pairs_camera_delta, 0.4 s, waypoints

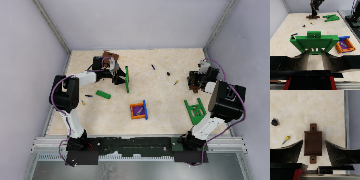R 424 -69 966, 2 -39 92, 100 -1 -3, 87. L -58 -76 893, 99 7 13, 0 88 -48, 44. Camera 862, -3 -48 -88

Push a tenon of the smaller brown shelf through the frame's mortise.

R: position x=-3 y=+13 z=+7 rotation rx=-1.6 ry=-0.6 rz=+0.4 grip=+1 | L: position x=+0 y=+0 z=+0 grip=-12
